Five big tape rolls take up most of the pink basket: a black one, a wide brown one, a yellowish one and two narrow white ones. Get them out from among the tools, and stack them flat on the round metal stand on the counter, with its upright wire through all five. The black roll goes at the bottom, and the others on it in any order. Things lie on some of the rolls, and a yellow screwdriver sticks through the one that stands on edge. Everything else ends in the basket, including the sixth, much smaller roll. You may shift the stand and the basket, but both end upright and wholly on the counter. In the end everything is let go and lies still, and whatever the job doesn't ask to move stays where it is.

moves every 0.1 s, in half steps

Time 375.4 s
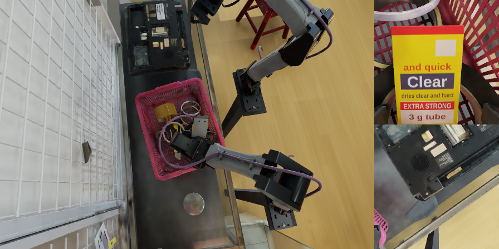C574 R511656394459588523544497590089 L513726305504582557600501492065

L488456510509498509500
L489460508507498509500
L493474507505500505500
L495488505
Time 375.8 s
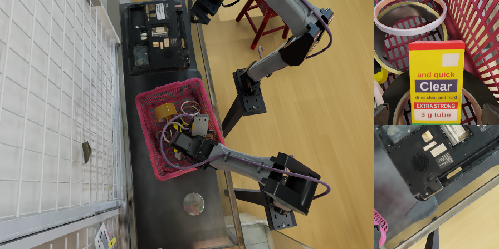C574 R511656394459588523544497590089 L512721305500581559600505493065

L497498506
L497498504
L497498504
hold
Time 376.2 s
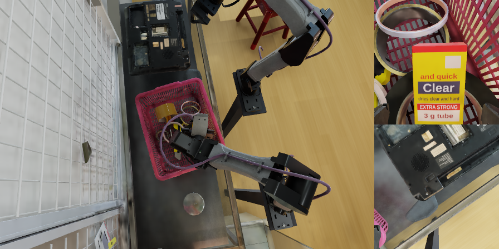C574 R511656394459588523544497590089 L511720306499580560600506493065

hold
L502504500
L504506501
L502506498
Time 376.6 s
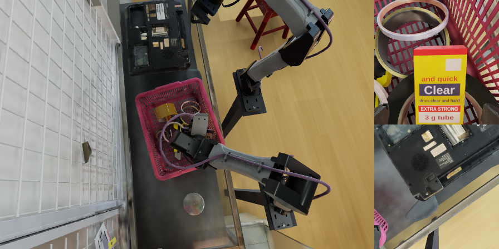C574 R511656394459588523544497590089 L511720306500580560600506493065

L502506498
L502506500
L500512502
L497520504
L497524506
L496524510
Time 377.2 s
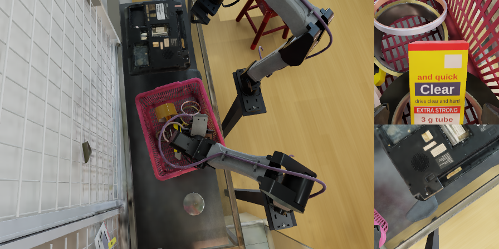C574 R511656394459588523544497590089 L512723306501580559600504493065

L498524510
L501526508500500502500
L502522502
L504518499
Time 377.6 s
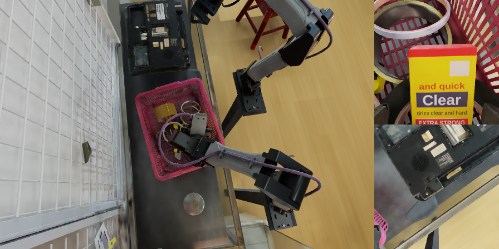C574 R511656394459588523544497590089 L511725308501580560600505492065

L505514497
L505512497
L507512497
L507512495
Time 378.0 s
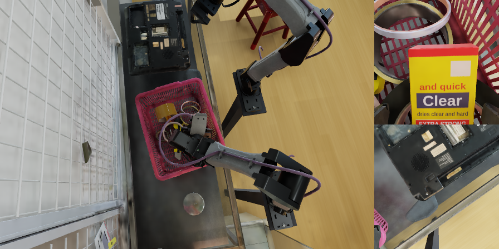C574 R511656394459588523544497590089 L511725308501580560600505492065

L505510495
L500506498
hold
hold
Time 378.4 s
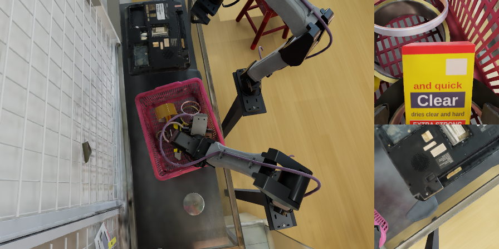C574 R511656394459588523544497590089 L512726308501580560600505492065

hold
hold
hold
hold
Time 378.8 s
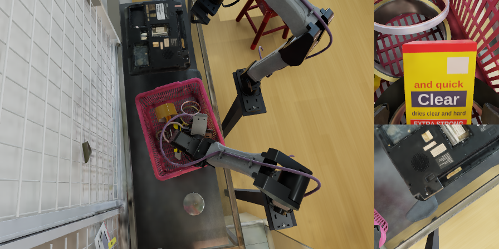C574 R511656394459588523544497590089 L511726307500580560600505493065

hold
hold
L502500498498500498460
L502500498498500498460
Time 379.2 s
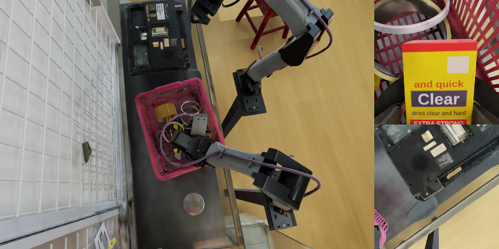C574 R511656394459588523544497590089 L512726307500580559600505493044

L500500500500500498460
L500498500500500500460
L500498500500500500460
L500500500500500500460
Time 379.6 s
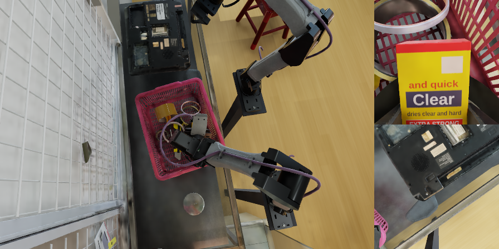C574 R511656394459588523544497590089 L512726307501580559600505493041

L500470498
L502442498
L495414495488488502490
L485388494478476509490
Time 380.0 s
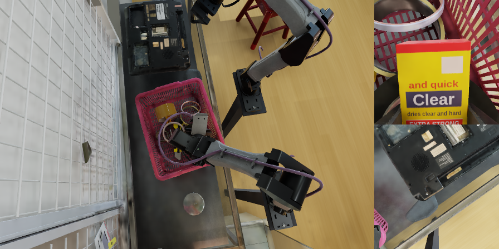C574 R511656394459588523544497590089 L512722306502583555600501495041

L445398465461460514490
L414428430449446514490
L389470395440438511490
L380498374436432508490
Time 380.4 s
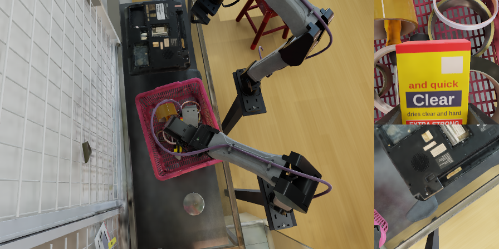C574 R511656394459588523544497590089 L499710300484592535598511515041

L390522375439438505490
L407524386444446505490
L431512412459458506490
L444502430469468507490
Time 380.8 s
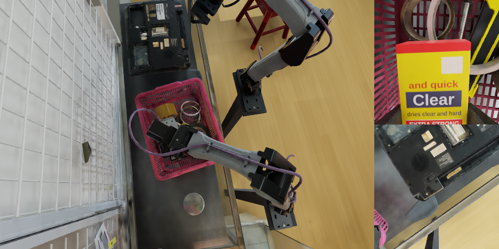C574 R511656394459588523544497590089 L486715286479598505592518534041

L463492452481478507490
L474488470489486506490
L485486479493490505490
L484486485497494506490
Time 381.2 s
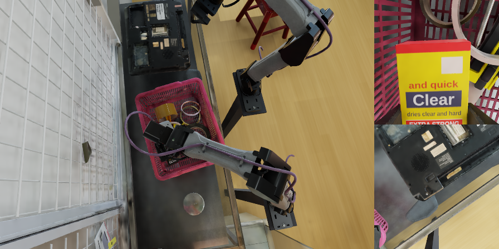C574 R511656394459588523544497590089 L484715282478598498590521538041

L483486489499494506490
L485488490499496506490
L487488492499496506490
L491492494
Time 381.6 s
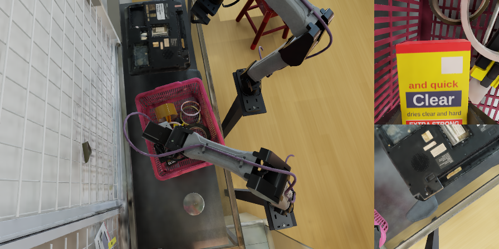C574 R511656394459588523544497590089 L483715281477597497589522539041

L492492499
L494494501
L496496501
hold
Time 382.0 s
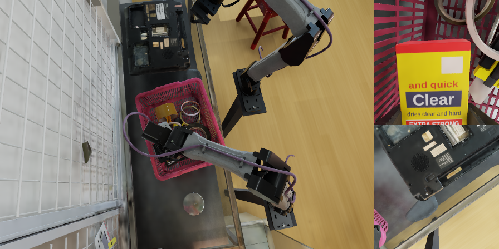C574 R511656394459588523544497590089 L482714281476597497589523539041

hold
L491516505507500507490
L483534507514502512490
L491552503515502510490
L498554500513502508490
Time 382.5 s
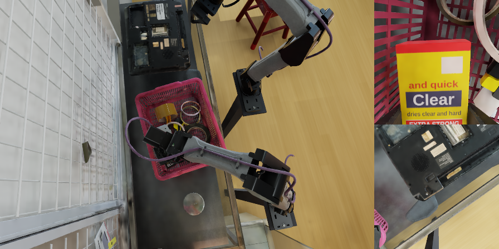C574 R511656394459588523544497590089 L482721280474597499588524541041

L497538504511504508490
L496528510509504506490
L498524510506504503490
L505528507504504501490
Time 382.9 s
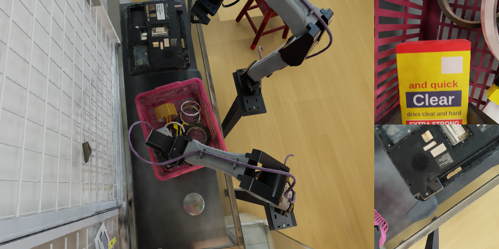C574 R511656394459588523544497590089 L481725280471596501587526543041

L512528504503504496490
L514526502501504494490
L512520504501504496490
L512520504501504496490
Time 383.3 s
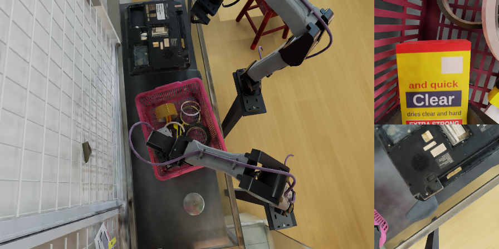C574 R511656394459588523544497590089 L481726280470595502587526543041

L512520504501504496514
L514522502501504494509
L514518502501504494508
L510514502501504496500
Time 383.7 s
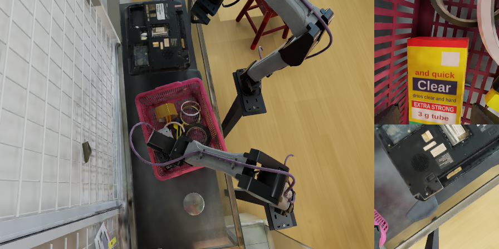C574 R511656394459588523544497590089 L482727280472596502587525542050

L506508503
hold
hold
hold
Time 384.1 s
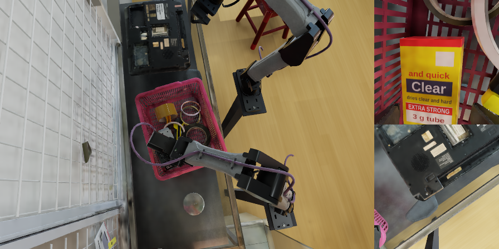C574 R511656394459588523544497590089 L482728280472596503588524542050

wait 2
L500472500
L500444500
L512426504504488501500
L519412509508474503500
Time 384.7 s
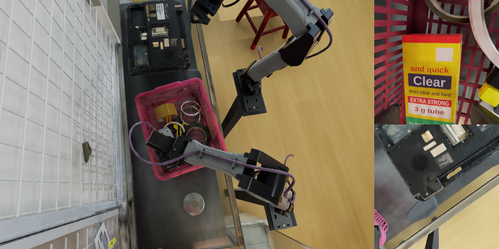C574 R511656394459588523544497590089 L483726280474597502588523543050

L541420512515448504500
L554428517519428507500
L566442518521414507500
L571456513521404505500
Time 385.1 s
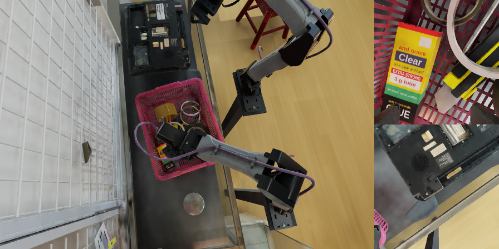C574 R511656394459588523544497590089 L492718284473596502571519567050

L566460508523398506500
L564460506523396508495
L562460504523394510494
L562464504523394510500
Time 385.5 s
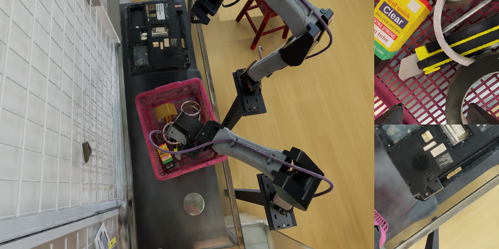C574 R511656394459588523544497590089 L504716288472596499535511593045

L557468501521402509500
L549472496517410509500
L538474492513424508500
L530474489511436508500
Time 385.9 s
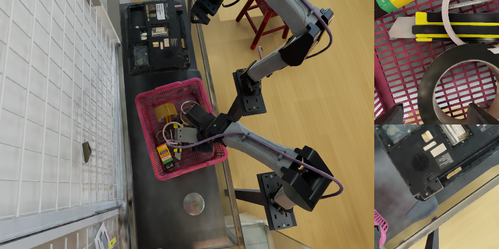C574 R511656394459588523544497590089 L512715292472596496498504600045

L519474485507456509500
L511476483503472509500
L503474482499482508500
L501476484497488508500
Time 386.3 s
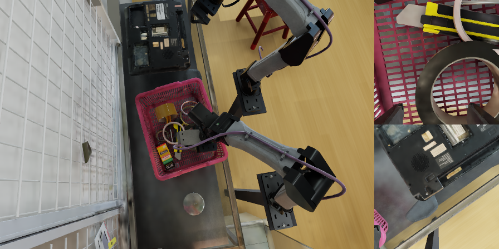C574 R511656394459588523544497590089 L513715291472596495485501599045

L500476486497492508500
L500476486497494508500
L500478490497496506500
L501486492
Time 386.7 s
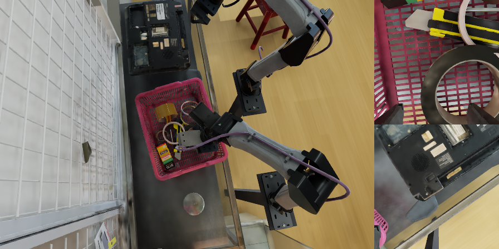C574 R511656394459588523544497590089 L513713290470595493482502598044

L501496496
hold
hold
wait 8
L495518507504500503500
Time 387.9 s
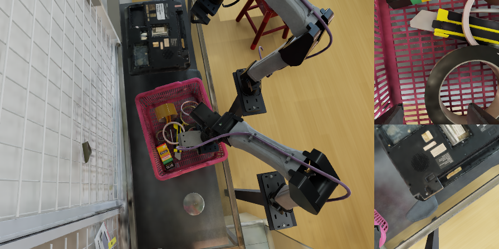C574 R511656394459588523544497590089 L513712290470595492482502598044

L490538511505500505500
L495556507
L502572500
L504570499498500498500
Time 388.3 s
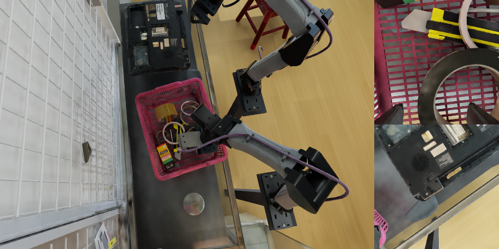C574 R511656394459588523544497590089 L513718290467594494482500598044

L502560498
L502550500
L502546498
L505546497
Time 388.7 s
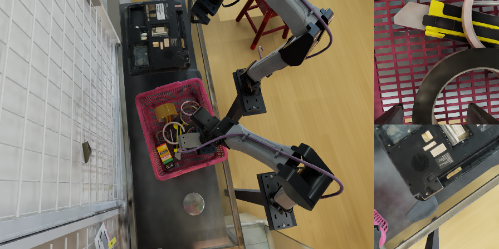C574 R511656394459588523544497590089 L512723291467594494482499598044

L505548495
L507550493497500495500
L509550491495500495500
L509542491495500495500
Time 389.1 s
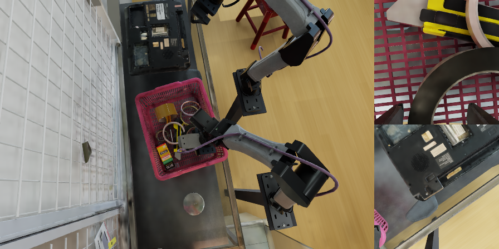C574 R511656394459588523544497590089 L512727291467594494482500598044

L511532492497500495500
L509524491
L509524491
L510522489
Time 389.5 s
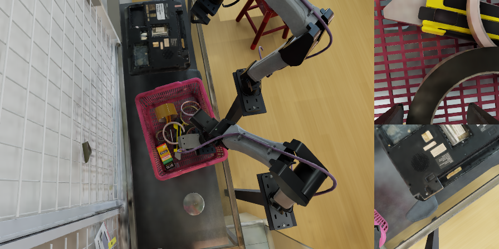C574 R511656394459588523544497590089 L512728291467594494482500598044

L512522490497500495500
L509520491497500495500
L505514495
L502506498
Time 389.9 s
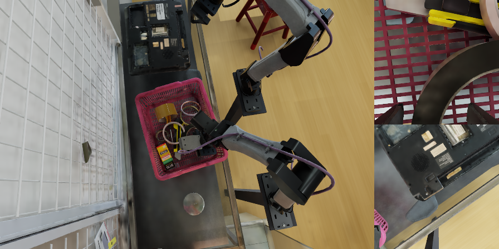C574 R511656394459588523544497590089 L513731290469595493482502598044

hold
hold
hold
L500500500500500500460
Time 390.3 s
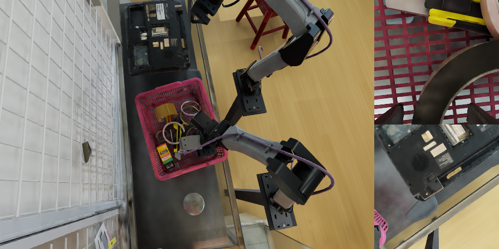C574 R511656394459588523544497590089 L513731290469595493482502598034

L500500500500500500460
L500500500500500500477
L500500500500500500488
L500500500500500500488
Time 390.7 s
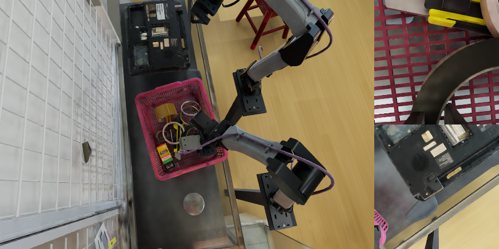C574 R511656394459588523544497590089 L513731290469595493482502598012

L500500500500500500488
L500472500
L502444498
L502412486500498500490
L497384477504496503490
L494360459507494505490
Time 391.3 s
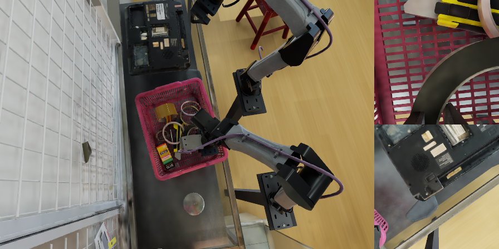C574 R511656394459588523544497590089 L514721288470595492481502598012

L495356439507490505490
L502358423506490503490
L508362420504492501490
L512364421504494499490
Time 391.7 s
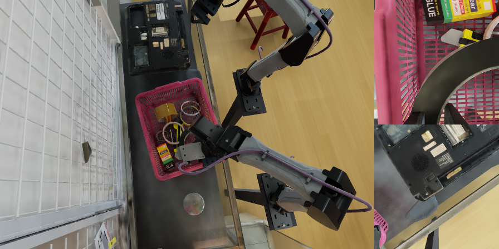C574 R511656394459588523544497590089 L512701278467594494474497596012

L514364421502496498490
L517376407504494499490
L519388392506492499490
L521424368508490499490
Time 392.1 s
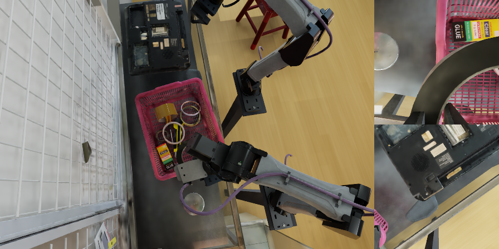C574 R511656394459588523544497590089 L512684262467594494466494594012

L520452359508488501490
L518480361510490504490
L515502367512494504490
L509514388511498506490
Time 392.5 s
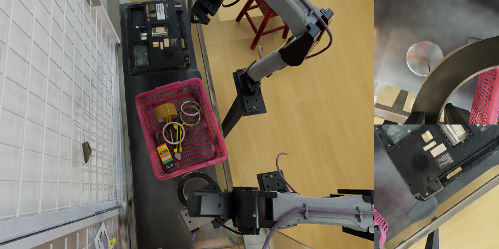C574 R511656394459588523544497590089 L515682236470595493452491587012

L496514406511502510490
L489506440508508513490
L484498457506508515490
L483490481504510515490
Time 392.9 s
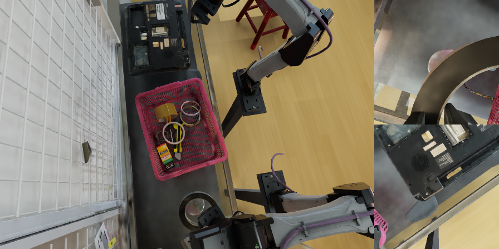C574 R511656394459588523544497590089 L516686224470595496449487585012

L485486494502508512490
L486486502500508512490
L488486502500506510490
L490486500500504510490
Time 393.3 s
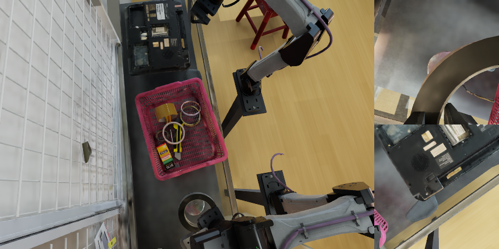C574 R511656394459588523544497590089 L516686224468595498451486586012

L490486500500504510490
L492486499501502508490
L494488499499500506490
L498490500
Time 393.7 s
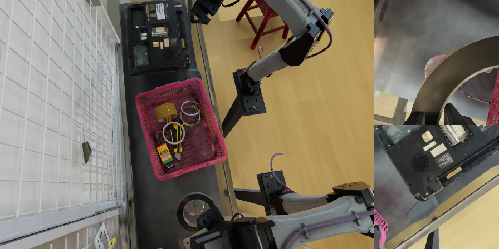C574 R511656394459588523544497590089 L515685224466594498453484587012

L498492500
L498494500
L498496500
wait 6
L487516506505500507490
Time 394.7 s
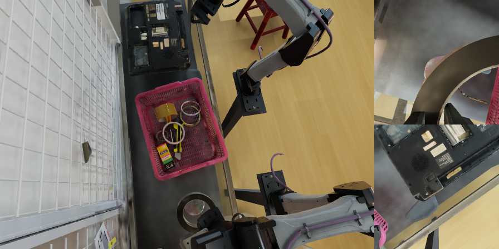C574 R511656394459588523544497590089 L514685224465594498453484587012

L476536512508500513490
L476578510508500513490
L480608509506500511490
L483622503505500509490
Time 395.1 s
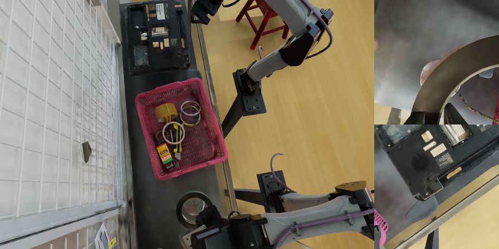C574 R511656394459588523544497590089 L513697225462593500453481586012

L480622501502500510490
L480614501503500509490
L482614501
L491596503502500500490
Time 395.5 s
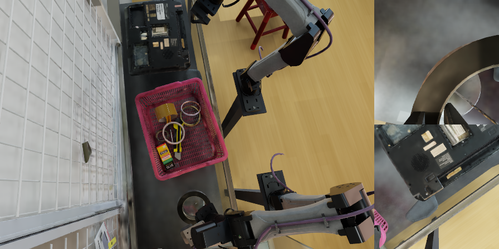C574 R511656394459588523544497590089 L513716226462592501454480586012

L501580504502500498490
L501548504
L503530505
L505520505
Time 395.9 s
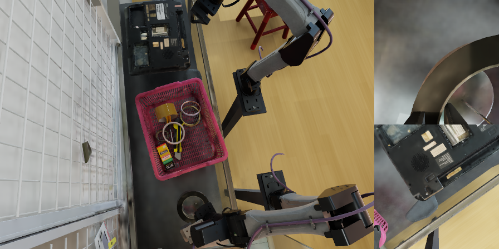C574 R511656394459588523544497590089 L512721225461592501454479586012

L509520506
L514522504505498495490
L515522504505498493490
L513520506505500493490
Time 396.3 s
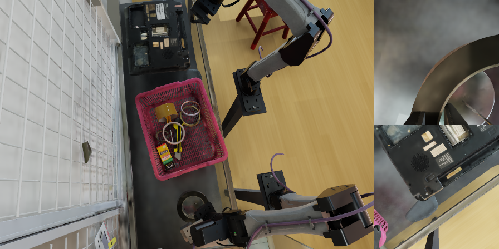C574 R511656394459588523544497590089 L513722226461592501454479586012

L509514506503500494490
L505508505
L504504503
hold
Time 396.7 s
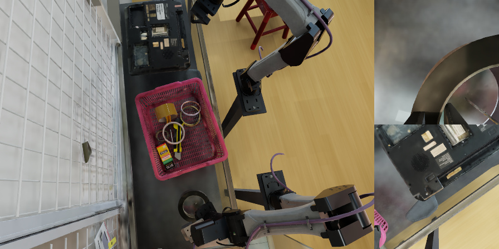C574 R511656394459588523544497590089 L514723226462593502453479586012

hold
L498510500
L494518499499500504490
L494526499
L494528501499500504490
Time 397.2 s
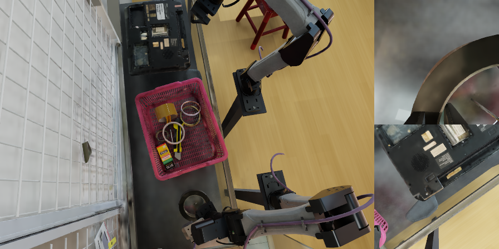C574 R511656394459588523544497590089 L515727226463593502453479586012

L492520499
L492514499500500502490
L494506499
L494500499
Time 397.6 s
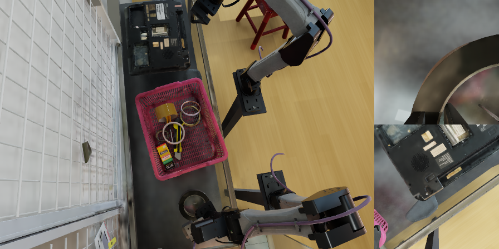C574 R511656394459588523544497590089 L514730226463593502453479586012

hold
hold
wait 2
L498500500500500502530
L498500500500500502530
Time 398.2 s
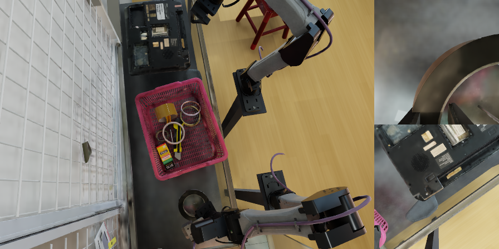C574 R511656394459588523544497590089 L514730226463593502453479586029

L498500500500500500524
hold
hold
hold
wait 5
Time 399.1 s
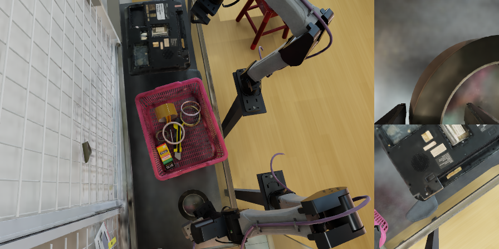C574 R511656394459588523544497590089 L514730226463593503453479586041

hold
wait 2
L498498498
L496496499
L498468500
